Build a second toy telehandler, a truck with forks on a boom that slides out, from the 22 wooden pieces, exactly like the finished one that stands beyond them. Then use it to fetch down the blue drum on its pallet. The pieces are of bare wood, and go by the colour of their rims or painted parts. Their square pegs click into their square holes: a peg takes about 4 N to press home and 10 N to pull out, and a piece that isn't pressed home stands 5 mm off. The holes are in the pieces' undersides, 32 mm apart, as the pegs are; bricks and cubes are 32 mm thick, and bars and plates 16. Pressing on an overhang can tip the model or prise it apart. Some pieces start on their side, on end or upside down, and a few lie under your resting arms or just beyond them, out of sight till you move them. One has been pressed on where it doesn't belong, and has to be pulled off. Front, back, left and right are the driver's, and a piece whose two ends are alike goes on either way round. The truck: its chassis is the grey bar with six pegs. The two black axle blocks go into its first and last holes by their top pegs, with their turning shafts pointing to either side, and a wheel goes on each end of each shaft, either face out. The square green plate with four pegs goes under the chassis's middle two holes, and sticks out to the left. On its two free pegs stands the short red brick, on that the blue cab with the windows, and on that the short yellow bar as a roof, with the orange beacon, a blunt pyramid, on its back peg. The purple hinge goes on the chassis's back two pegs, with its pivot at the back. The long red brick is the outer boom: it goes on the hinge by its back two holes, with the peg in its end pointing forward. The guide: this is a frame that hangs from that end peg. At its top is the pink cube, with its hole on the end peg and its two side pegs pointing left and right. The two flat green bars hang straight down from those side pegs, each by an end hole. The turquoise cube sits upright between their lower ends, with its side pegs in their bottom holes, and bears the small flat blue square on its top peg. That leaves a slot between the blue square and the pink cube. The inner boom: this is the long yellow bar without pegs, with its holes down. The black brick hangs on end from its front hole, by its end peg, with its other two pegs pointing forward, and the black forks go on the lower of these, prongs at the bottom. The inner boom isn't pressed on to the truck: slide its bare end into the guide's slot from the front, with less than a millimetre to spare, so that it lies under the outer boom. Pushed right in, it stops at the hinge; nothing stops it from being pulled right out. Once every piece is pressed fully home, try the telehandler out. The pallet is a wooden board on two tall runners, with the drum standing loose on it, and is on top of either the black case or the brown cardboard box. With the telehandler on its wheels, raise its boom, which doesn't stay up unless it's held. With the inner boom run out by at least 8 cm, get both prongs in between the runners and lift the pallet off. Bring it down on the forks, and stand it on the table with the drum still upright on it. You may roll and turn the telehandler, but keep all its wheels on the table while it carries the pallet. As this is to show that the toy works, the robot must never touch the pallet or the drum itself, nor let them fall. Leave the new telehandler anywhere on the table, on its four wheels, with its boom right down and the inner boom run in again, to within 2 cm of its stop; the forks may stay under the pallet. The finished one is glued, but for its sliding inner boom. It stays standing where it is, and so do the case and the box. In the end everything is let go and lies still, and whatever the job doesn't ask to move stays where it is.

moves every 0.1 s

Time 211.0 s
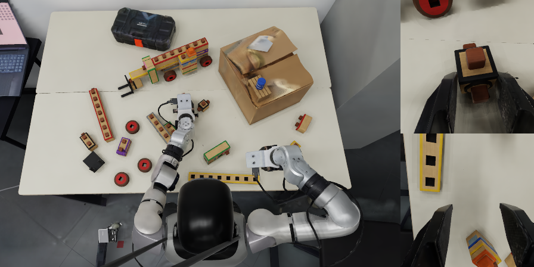C571 R544736310477596517490480598045e577677262 L477758374494550586600500506033e464719291

L501477496
L514464494502508499490
L527459493503515499490
L534461491503520499490
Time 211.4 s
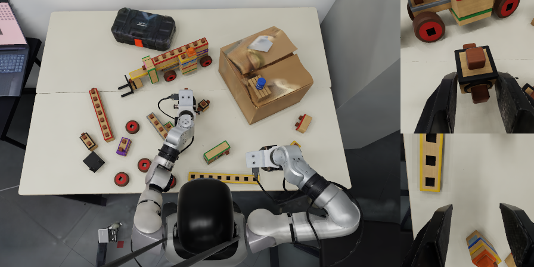C571 R544736310477596517490480598045e577677262 L481745373503547588600501496033e459721291

L537466489502522499490
L537474488501523499490
L537477488502523499490
L536484486501523500490
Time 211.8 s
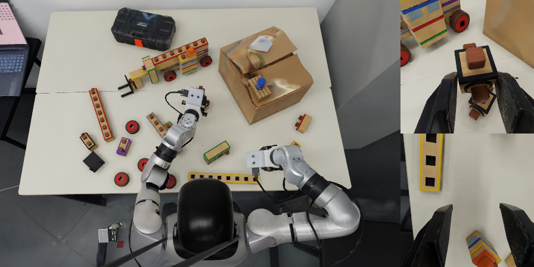C571 R544736310477596517490480598045e577677262 L494736370527545585595502469033e456719292

L535489485501523500490
L533496483500523500490
L532501481499523500490
L530508479499522500490
